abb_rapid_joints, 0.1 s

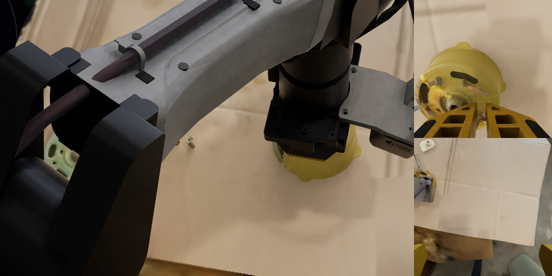R joints -13 78 97 -83 -6 -11, 278 -273 310, 46 1 -89, 0 -100 -1, 94. L joints -36 136 119 -68 0 65, 388 -57 51, 6 -4 -100, -98 20 -7, 6. Camera -5 -12 705, 51 7 -86, 4 -100 -6
T_ROB_R: MoveAbsJ [-12.7,77.5,97.3,-83.3,-6.1,-10.9], vmax, fine, tool0;
T_ROB_R: g_MoveTo 94.0;
T_ROB_L: MoveAbsJ [-36.5,136.2,118.8,-68.1,0.3,65.1], vmax, fine, tool0;
T_ROB_L: g_MoveTo 5.8;

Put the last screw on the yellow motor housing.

T_ROB_L: MoveAbsJ [-36.8,136.9,119.7,-69.2,0.3,65.2], vmax, fine, tool0;
T_ROB_L: g_MoveTo 1.0;
